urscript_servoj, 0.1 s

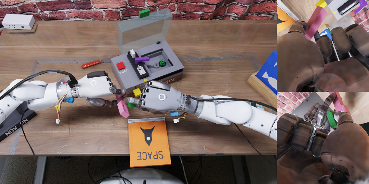R joints -10 -61 -80 -103 -65 16 -43, 440 35 174, 45 62 -64, -18 -64 -75, 13, tips -56 -153 231, -54 -173 231, -28 -145 134, -8 -148 132, 10 -153 129. L joints 18 55 57 -79 68 -50 47, 481 84 121, 25 -50 -83, 45 -70 56, 15, tips -64 154 216, -64 178 217, -32 146 134, -10 144 129, 6 152 117. Camera 40 13 880, 53 1 -85, 1 -100 0
servoj([-0.1788, -1.0615, -1.3919, -1.8059, -1.1414, 0.2730, -0.7551]) # right
rq_move(220) # right
set_thumb([-0.056, -0.153, 0.231]) # right
set_index([-0.054, -0.173, 0.231]) # right
set_middle([-0.028, -0.145, 0.134]) # right
set_ring([-0.008, -0.148, 0.132]) # right
set_little([0.010, -0.153, 0.129]) # right
servoj([0.3068, 0.9617, 0.9991, -1.3774, 1.1940, -0.8769, 0.8188]) # left
rq_move(216) # left
set_thumb([-0.064, 0.154, 0.216]) # left
set_index([-0.064, 0.178, 0.217]) # left
set_middle([-0.032, 0.146, 0.134]) # left
set_ring([-0.010, 0.144, 0.129]) # left
set_little([0.006, 0.152, 0.117]) # left

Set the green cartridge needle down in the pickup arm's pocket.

servoj([-0.1719, -1.0672, -1.3873, -1.7981, -1.1394, 0.2789, -0.7624]) # right
rq_move(255) # right
set_middle([-0.028, -0.144, 0.134]) # right
rq_move(255) # left
